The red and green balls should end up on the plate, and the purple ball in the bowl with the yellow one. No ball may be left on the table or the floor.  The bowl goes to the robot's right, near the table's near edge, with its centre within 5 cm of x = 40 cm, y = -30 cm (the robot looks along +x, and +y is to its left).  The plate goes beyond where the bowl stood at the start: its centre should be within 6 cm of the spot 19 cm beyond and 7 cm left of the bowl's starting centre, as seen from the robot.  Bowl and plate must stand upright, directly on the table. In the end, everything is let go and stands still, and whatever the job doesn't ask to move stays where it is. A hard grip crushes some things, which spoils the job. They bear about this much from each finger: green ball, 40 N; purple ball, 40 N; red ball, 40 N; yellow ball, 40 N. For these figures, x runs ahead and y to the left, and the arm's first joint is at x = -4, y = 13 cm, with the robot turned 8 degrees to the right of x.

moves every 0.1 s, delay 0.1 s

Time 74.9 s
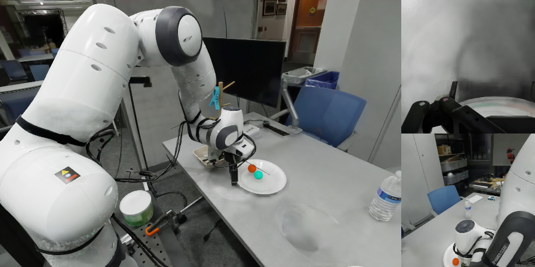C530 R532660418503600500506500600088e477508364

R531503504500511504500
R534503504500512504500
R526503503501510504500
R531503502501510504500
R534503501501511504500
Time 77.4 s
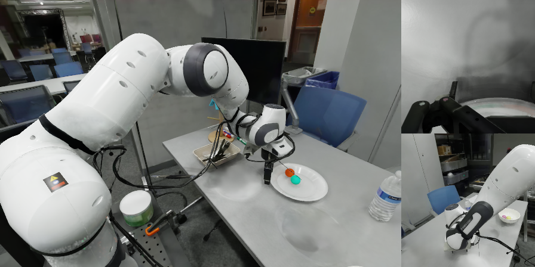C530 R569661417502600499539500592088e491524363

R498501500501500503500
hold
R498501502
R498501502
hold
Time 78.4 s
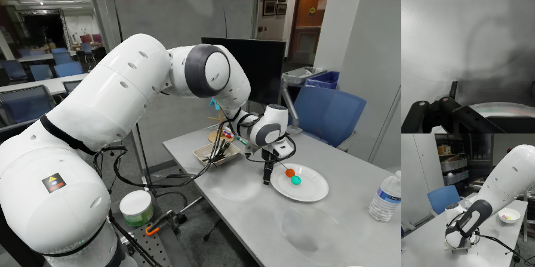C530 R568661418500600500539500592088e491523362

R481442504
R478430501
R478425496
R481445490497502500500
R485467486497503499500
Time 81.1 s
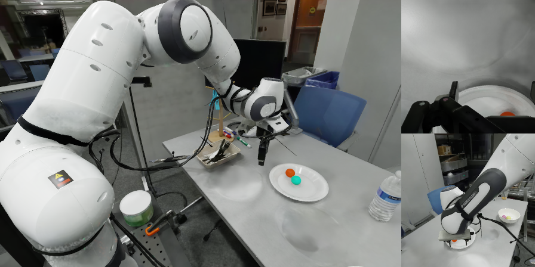C530 R561636420500600500540500592088e483506359

R501500502
R501500502
hold
hold
hold
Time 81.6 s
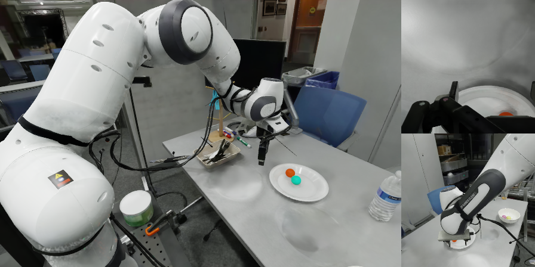C530 R562636420500600500540500592088e483507359

done
